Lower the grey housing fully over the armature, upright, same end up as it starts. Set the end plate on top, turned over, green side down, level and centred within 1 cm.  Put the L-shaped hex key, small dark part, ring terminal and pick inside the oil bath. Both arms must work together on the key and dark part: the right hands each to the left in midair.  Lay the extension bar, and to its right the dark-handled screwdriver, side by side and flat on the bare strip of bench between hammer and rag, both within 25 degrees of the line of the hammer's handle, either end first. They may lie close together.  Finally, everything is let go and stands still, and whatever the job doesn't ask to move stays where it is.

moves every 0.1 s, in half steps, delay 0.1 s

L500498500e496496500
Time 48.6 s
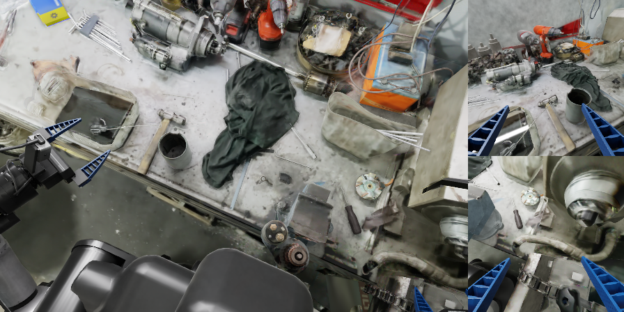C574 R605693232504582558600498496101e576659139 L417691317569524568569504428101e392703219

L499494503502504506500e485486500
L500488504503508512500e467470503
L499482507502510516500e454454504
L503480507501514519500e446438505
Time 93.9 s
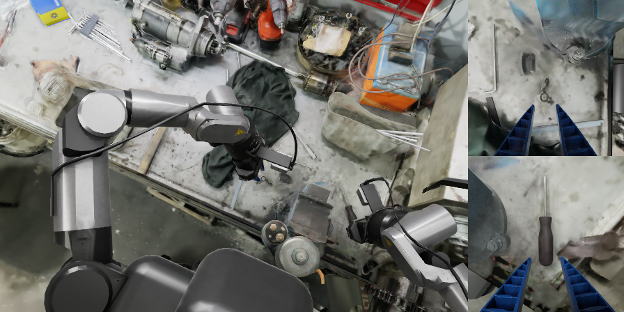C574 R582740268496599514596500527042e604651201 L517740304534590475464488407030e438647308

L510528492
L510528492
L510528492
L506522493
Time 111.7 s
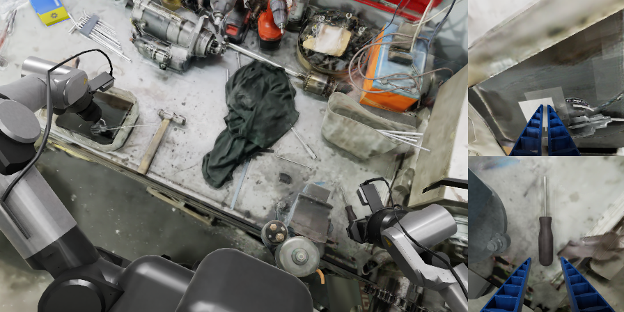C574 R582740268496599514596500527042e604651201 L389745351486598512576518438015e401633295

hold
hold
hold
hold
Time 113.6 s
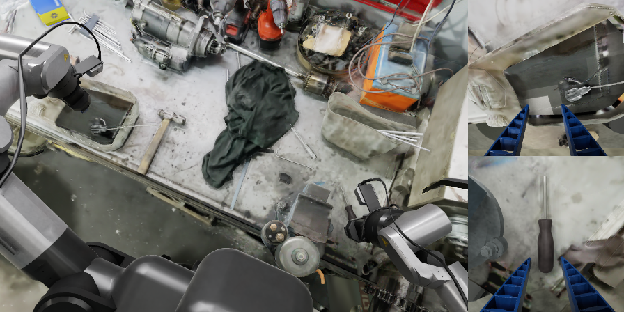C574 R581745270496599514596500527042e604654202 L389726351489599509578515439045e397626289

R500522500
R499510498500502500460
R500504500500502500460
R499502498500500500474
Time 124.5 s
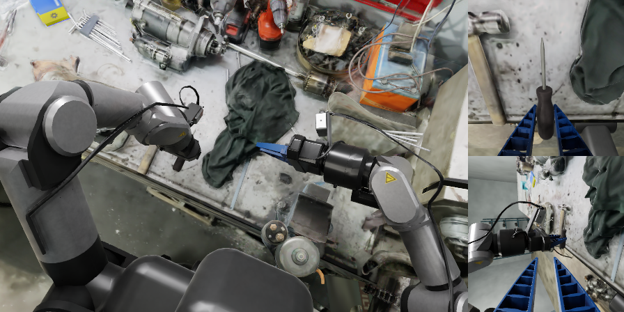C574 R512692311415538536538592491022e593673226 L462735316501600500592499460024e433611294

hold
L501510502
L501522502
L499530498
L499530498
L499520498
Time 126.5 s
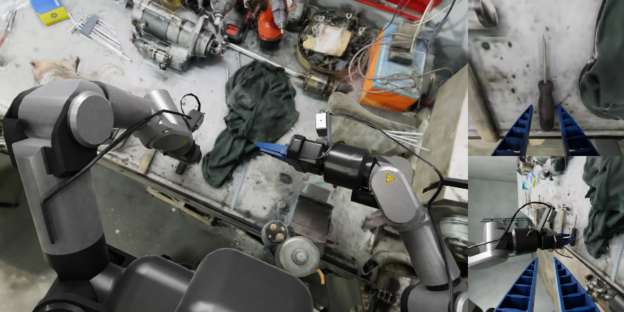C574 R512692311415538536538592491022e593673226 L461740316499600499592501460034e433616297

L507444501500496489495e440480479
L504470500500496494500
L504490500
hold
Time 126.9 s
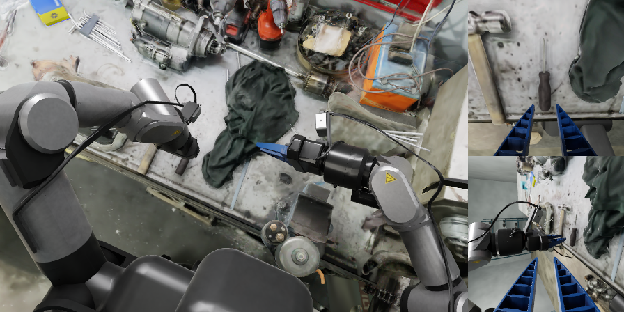C574 R512692311415538536538592491022e593673226 L462733316503600499592497462030e426612294

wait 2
R500504500501498497500e499498503
R496518500505494491500e496496510
R490538502509488481500e491494521
R488556503513480473500e485492532
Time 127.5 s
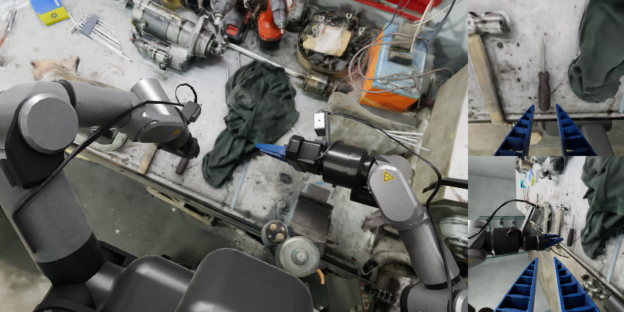C574 R511697311416543533544590496022e592673228 L462733316503600499592496462030e426612294

R488568503517472467500e479490539
R493580503521466461500e475488545
R498588501523462456500e470484547
R509594501523456452500e467480550
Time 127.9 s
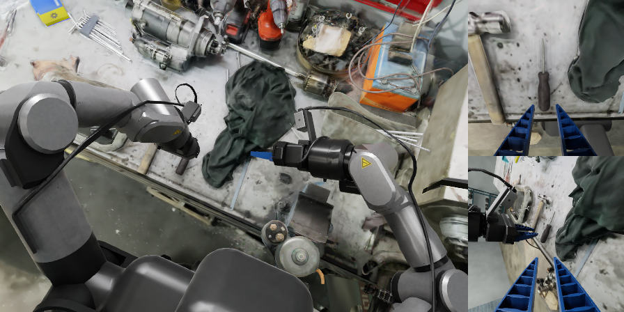C574 R510714311424561522565572523022e587670236 L462733316504600499592496462030e426612294

R519594499522450448500e461476553
R533590502521448446500e458472552
R547580504519444447500e457470548
R563568506517444446500e454468547
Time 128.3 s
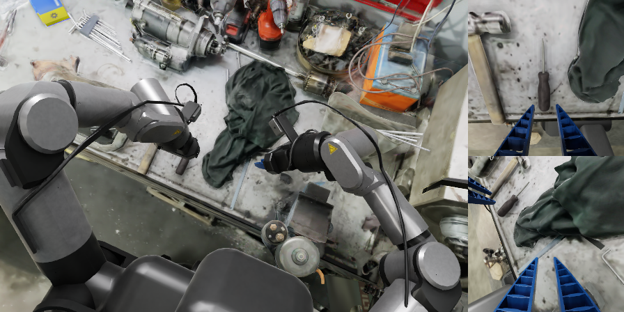C574 R517733310447585507570538561022e579666246 L462733316504600499592496462030e426612294

R572552512513446447500e456468540
R577536514509450449500e456468535
R577520518508456451500e460470529
R573506520507460458500e465472525
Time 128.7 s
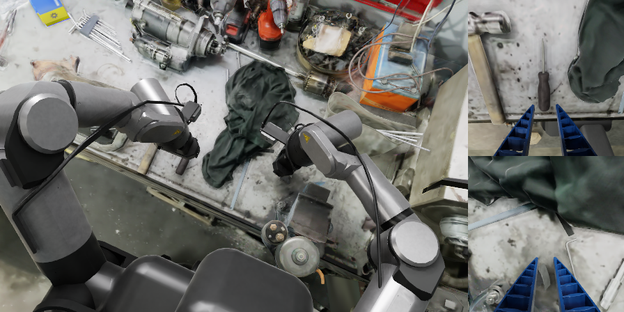C574 R533742313481598501550509586022e570660254 L462733316504600499592496462030e426612294

R561498518503468466500e471476518
R550494516502478473500e476484514
R528494510500486485500e484490509
R511496506500496494500e493494503
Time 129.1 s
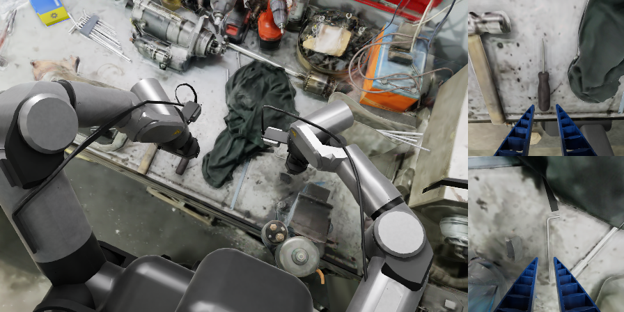C574 R542742315499600500534500594022e566657257 L462733316504600499592496462030e426612294

R505498502
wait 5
R501500502
R501504502
R500506500
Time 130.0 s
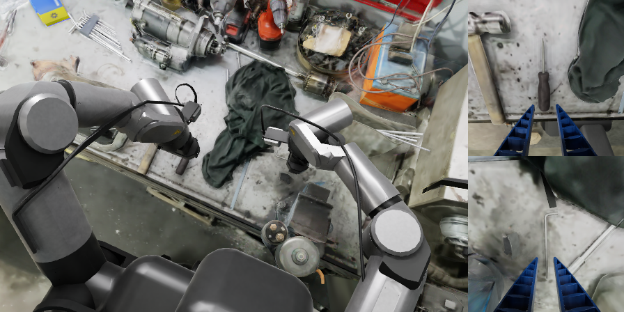C574 R543742316500600500534500594022e565656257 L462733316504600499592496462030e426612294

R497508499
R497510499e494490502
R497510499e495486504
R503504503
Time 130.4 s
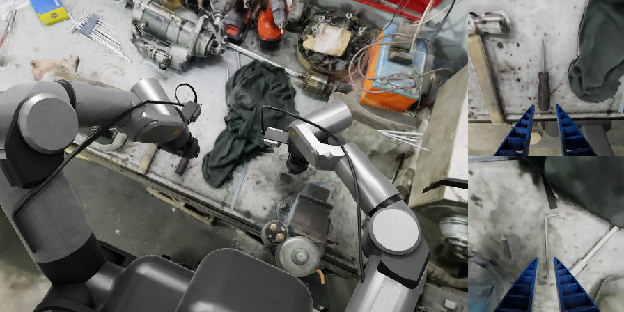C574 R543744316500600500534500594022e565656257 L462733316504600499592496462030e426612294

R500504500
R497506499
R497508499
R498510501
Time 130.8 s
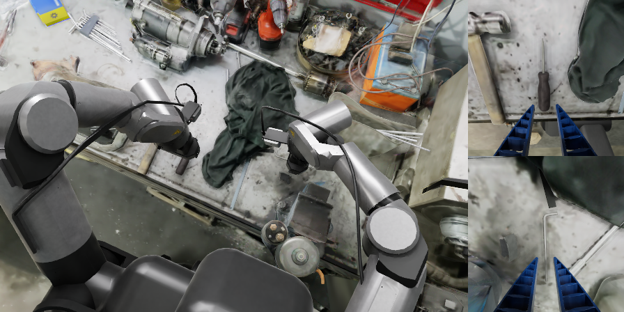C574 R543744316500600500534500594022e564655258 L462733316504600499592496462030e426612294

R497510499
R497508499e494492502
R497510499e494490502
R503506501
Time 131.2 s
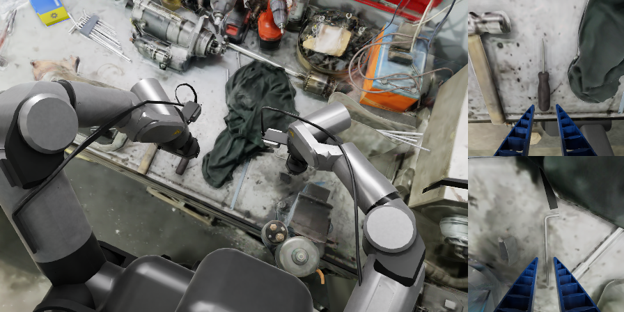C574 R543746316500600500534500594022e564655258 L462733316504600499592496462030e426612294

R500506500
R498506501
R497508499
R497510499
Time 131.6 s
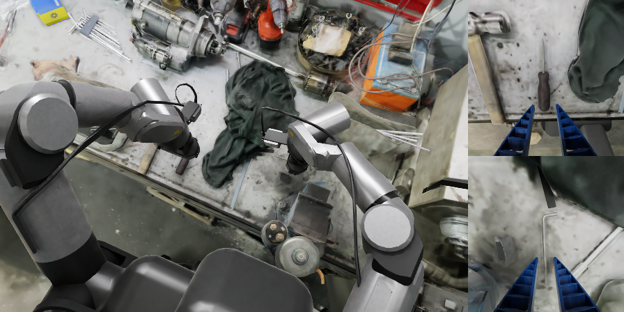C574 R543746316500600500534500594022e563655258 L462733316504600499592496462030e426612294

R497510499
R497510499
R497510499
R497510499
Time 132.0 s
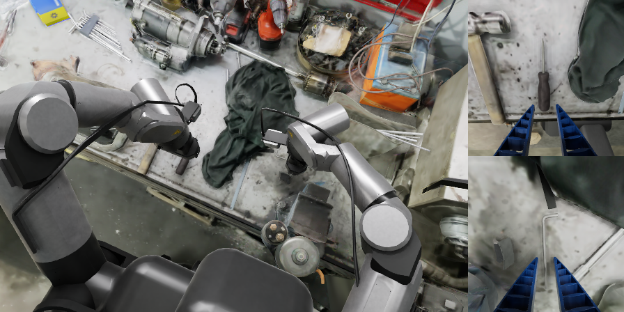C574 R543748316500600500534500594022e563655258 L462733316504600499592496462030e426612294

R497508499
R499508498
R499510498
R500500500
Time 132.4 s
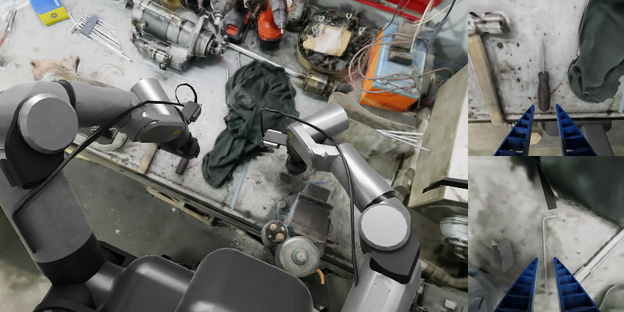C574 R543748316500600500534500594022e562656258 L462733316504600499592496462030e426612294

hold
hold
hold
hold
R498502501500500500478
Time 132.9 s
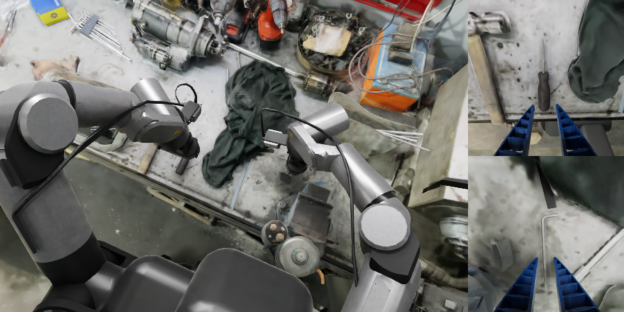C574 R543748316500600500534500594022e562656258 L462733316504600499592496462030e426612294

R497502499500500500478
R497500499500500500492
R500500500
hold
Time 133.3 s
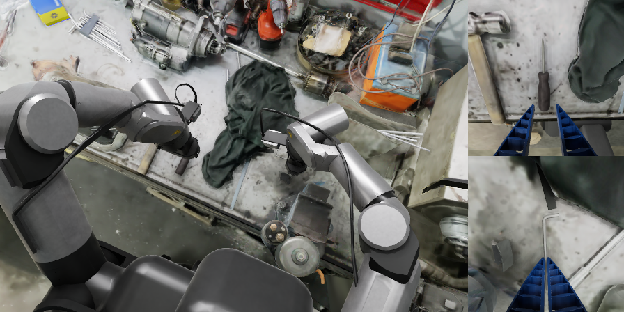C574 R543748316500600500534500594003e563655258 L462733316504600499592496462030e426612294

hold
R497470497
R493440494499502503497
R481426491500504504497
R468434481500506504497
R478462488
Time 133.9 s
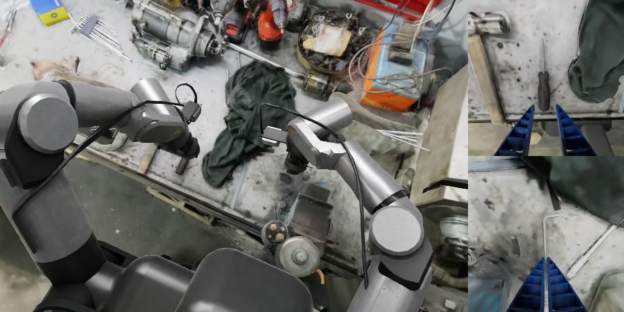C574 R539736312497600498537503593003e565650257 L462733316504600499592496462030e426612294

R496486500
R504496500
R503496501
hold
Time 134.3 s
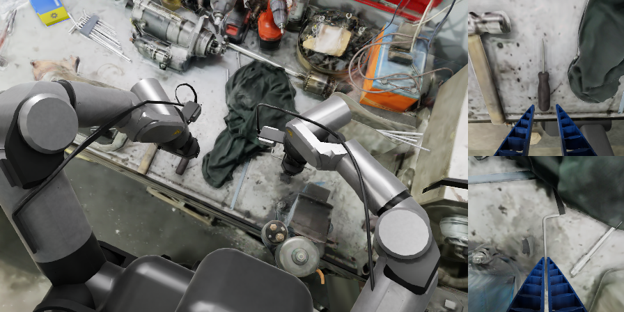C574 R538735312497600498537502593003e566648257 L462733316504600499592496462030e426612294

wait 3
R490500497500504504497e502504499
R461502490495520519497e506514498
R423500482487538538497e511530495
R398490479480552551497e516544491
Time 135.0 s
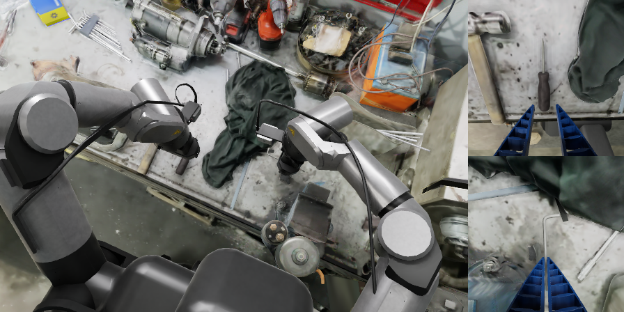C574 R530734311483598496550512586003e567650256 L462733316504600499592496462030e426612294

R385470482472564563497e523552486
R389446492463570569497e525558481
R406424504458570571497e525560477
R430410514455566570497e526558474
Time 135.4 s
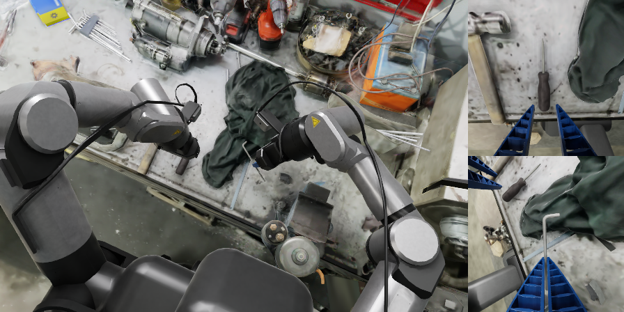C574 R506722309435576494566560545003e571660253 L462733316504600499592496462030e426612294

R460408523455558564497e524554473
R483414527461548557497e520546475
R499432524469536545497e517536478
R506462515480520525497e509522485
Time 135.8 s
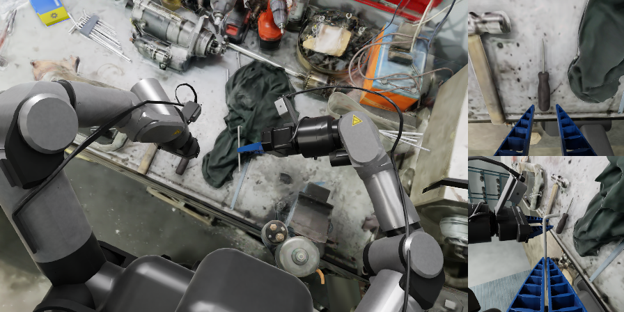C574 R500704314410543505543590502003e575669249 L462733316504600499592496462030e426612294

R504488505493508509497e504510494
hold
hold
hold
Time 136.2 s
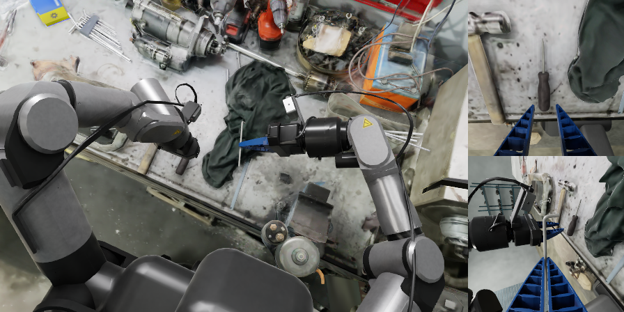C574 R501702314408539507539592498004e576671247 L462733316504600499592496462030e426612294

hold
L510496498498498496500e496500500
L533484495496492484500e480502498
L563466496492486471500e459506495
L589442500487480458500e445510492
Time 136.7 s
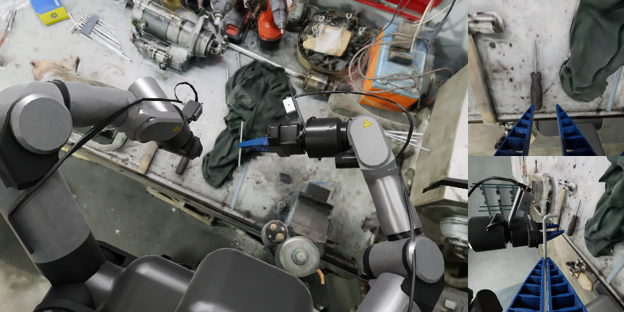C574 R501702314408539507539592497004e576671247 L469730315515599496593485468030e421613293

L599418505486476450500e437514489
L597400514487474447500e433516484
L587388523489476446500e436518481
L570388528493480451500e442516480
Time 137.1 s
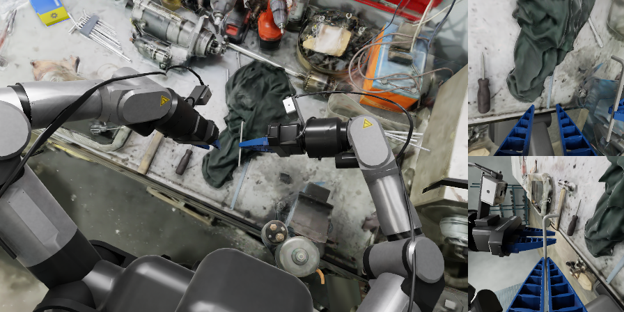C574 R501702314408539507539592497004e576671247 L490709318552585493584447488030e409616291

L547406524495484461500e455514484
L524440516496490476500e472510490
L507478506499496492500e490504496
hold
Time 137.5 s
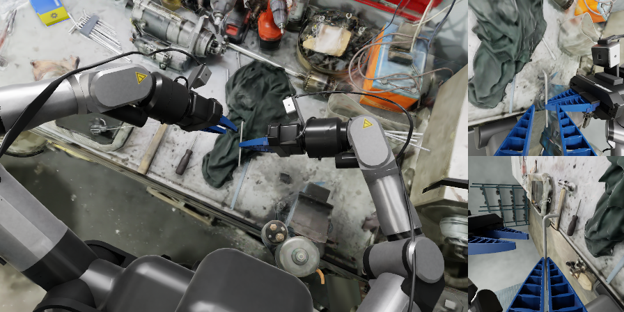C574 R501702314408539507539592497004e576671247 L496695321568573496573432496030e402618288

hold
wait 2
L506508500
L511512500
L510514498
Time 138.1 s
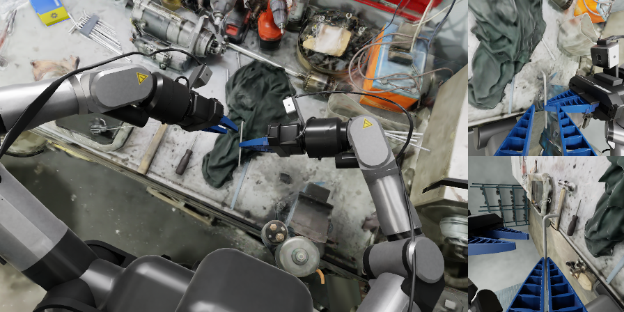C574 R501702314408539507539592497004e576671247 L497697321568573496573432495030e403618289

L511514500
L510514498
L508512499
L508510499
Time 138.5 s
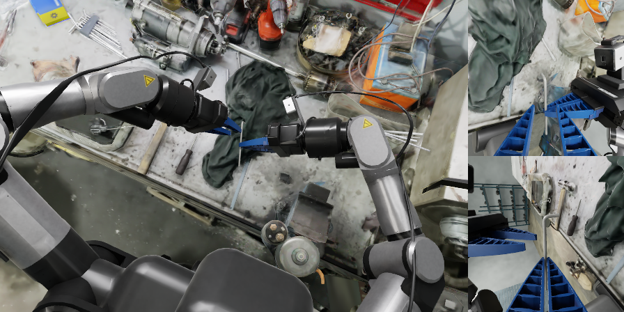C574 R501702314408539507539592497004e576671247 L499699321568573496573432495030e405618290

L508508499
L506508500
L506508500
L506508500
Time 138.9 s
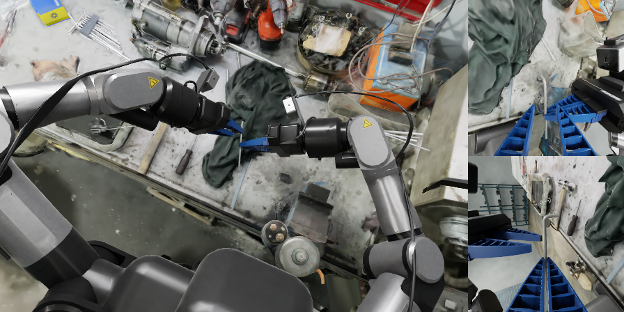C574 R501702314408539507539592497004e576671247 L501700321568573496573432495030e406619291

L506508500
L506508500
L504506500
L504506500
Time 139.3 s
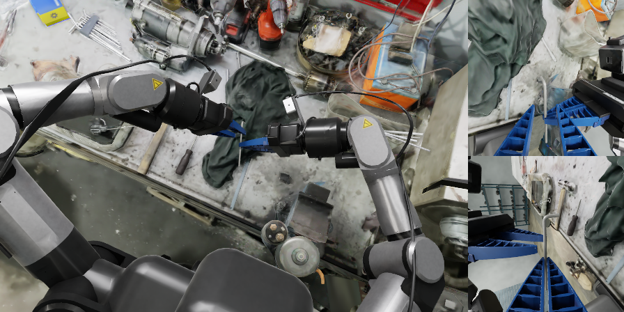C574 R501702314408539507539592497004e576671247 L502702321568573496573432495030e407619292

L507508501
L507508501
L504508500
L504506500
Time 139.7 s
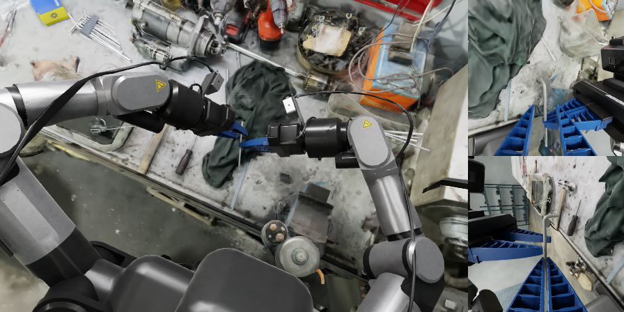C574 R501702314408539507539592497004e576671247 L503703321568573496573432495030e408619293

L503504501499500498470
L500502500499500498470
L499500503500500500485
hold
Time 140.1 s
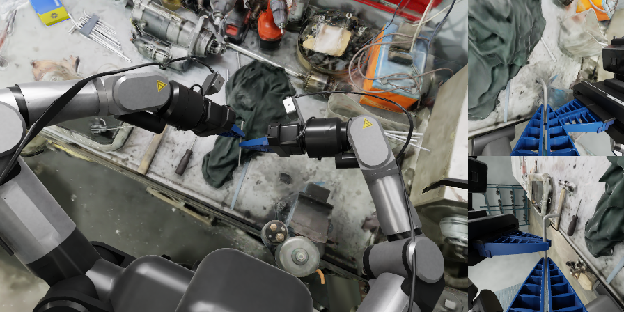C574 R501702314408539507539592497004e576671247 L503703320568573495573432495004e408620293

hold
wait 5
R500500500500500500520
R500500500500500500520
R500500500500500500513
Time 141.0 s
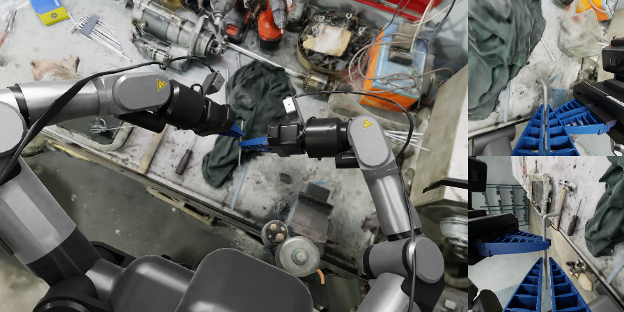C574 R501702314408539507539592497021e576671247 L503703321568573496573432495004e408620293

hold
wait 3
R533476497
R565454495
R571446503502502499519
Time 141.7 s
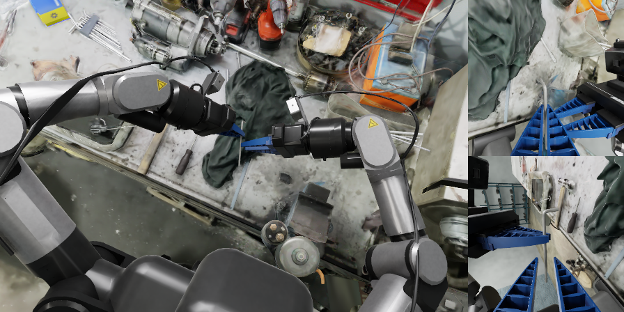C574 R507698313408539506539592497022e578669246 L503703321568573495573432495004e408620293

R557454502502500499519
R531472502503500501510
R508488503
hold
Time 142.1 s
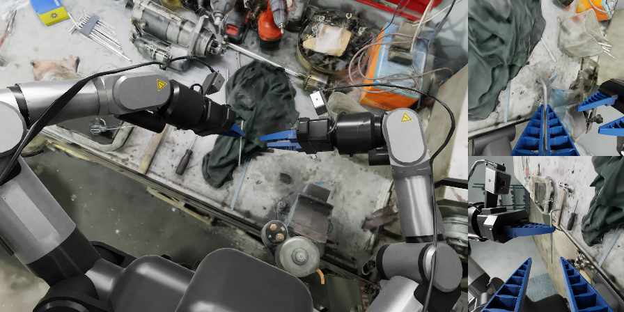C574 R515692313408539506539592497041e580665246 L503703321568573495573432495004e408620293

Re503490501
Re503490501
hold
hold
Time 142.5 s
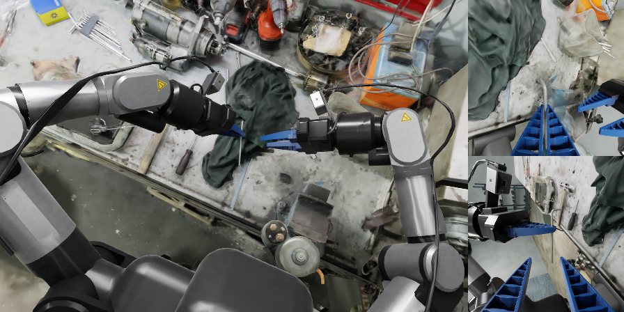C574 R515692313408539507539592498041e580664246 L503703321568573495573432495004e408620293

hold
hold
hold
hold
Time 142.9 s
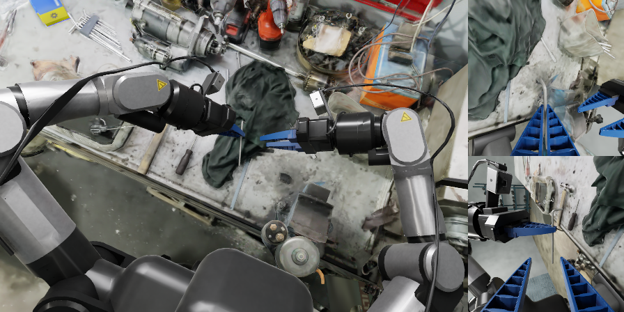C574 R514692313408539506539592498041e580664246 L503703321568573495573432495004e408620293

hold
L494504507e500500500
L479512524502498504496e499504503
L457524548505496511496e497508503
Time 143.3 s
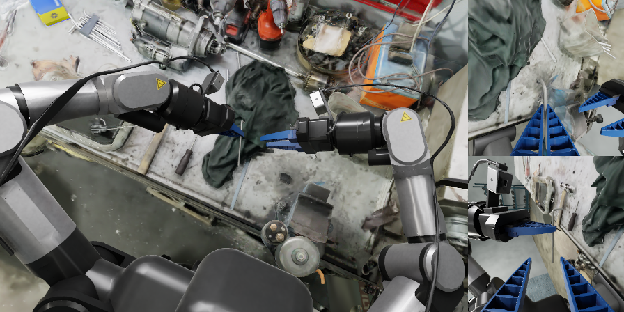C574 R515692313408539507539592498041e580664246 L502704323568574496573432494004e408620293

L433536569506496515496e496514506
L408544586508494519496e497516508
L381552594507492523496e495520509
L357554593505492528496e495522509
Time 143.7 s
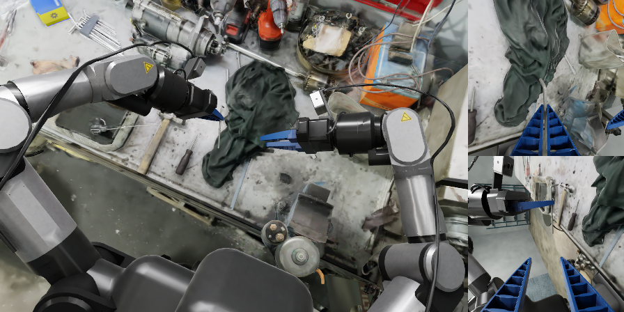C574 R515692313408539507539592498041e580664246 L484712339557582502582443493004e408623295

L336554589505490533496e493524509
L316552580502490536496e492526507
L303544562500490537496e492526507
L295534548499490539496e492524506
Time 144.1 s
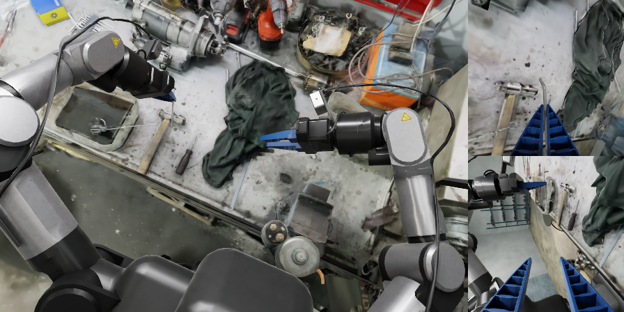C574 R515692313408539507539592498041e580664246 L446722355535594506594466497004e406628296

L298520529494488539496e492524506
L306510513494488537496e492524506
L324500499492490533496e493522503
L347492491492490529496e493520503
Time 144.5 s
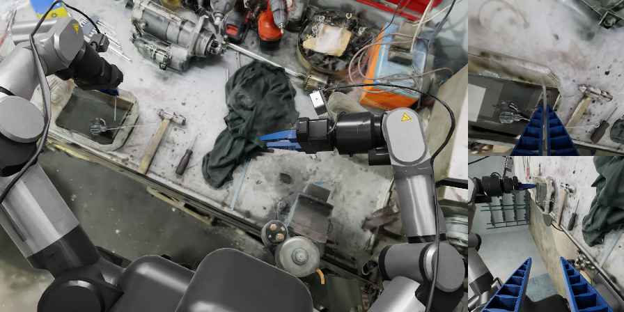C574 R515692313408539507539592498041e580664246 L407724359508600503600492505004e405632297

L376488488493490525496e494516502
L410488485495492519496e496512502
L447492492496496512496e498506501
L479496496e500504500
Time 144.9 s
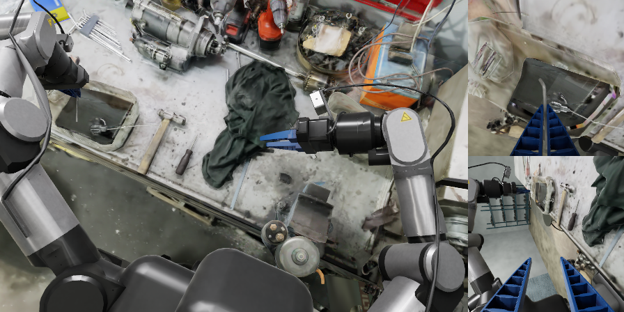C574 R515692313408539507539592498041e580664246 L387722356494600500599506510004e404635297

L496500500
hold
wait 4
L500512500
L500524500
